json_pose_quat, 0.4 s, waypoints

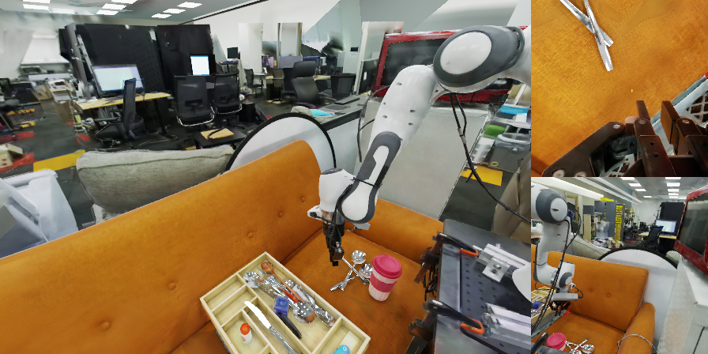R 468 32 239, -21 16 -97, -62 74 25, 18. Camera 324 594 907, 55 -68 -50, -79 -61 -3
{"arm": {"position": [0.468, 0.032, 0.239], "rotation": [0.071, 0.340, -0.931, -0.111], "gripper": 0.018}}

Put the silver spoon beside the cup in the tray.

{"arm": {"position": [0.417, -0.097, 0.130], "rotation": [0.146, 0.483, -0.855, -0.118]}}
